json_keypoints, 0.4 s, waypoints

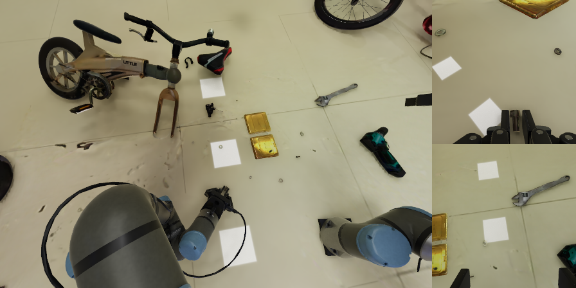R 375 -502 427, 49 2 -87, 1 -100 -2, 87. L 198 21 17, 62 -41 -67, -56 -83 0, 16. Camera 108 74 817, 37 -2 -93, -2 -100 1
{"right": {"points": [315.8, -504.5, 531.7, 374.2, -448.4, 428.2, 375.0, -555.7, 426.1]}, "left": {"points": [124.2, 70.5, 97.7, 188.2, 5.9, 17.3, 208.4, 36.1, 17.3]}}

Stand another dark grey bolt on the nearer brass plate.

{"right": {"points": [315.8, -504.5, 531.8, 374.2, -448.4, 428.3, 375.0, -555.7, 426.2]}, "left": {"points": [124.4, 70.6, 96.5, 192.8, 12.7, 16.1, 203.9, 29.4, 16.1]}}
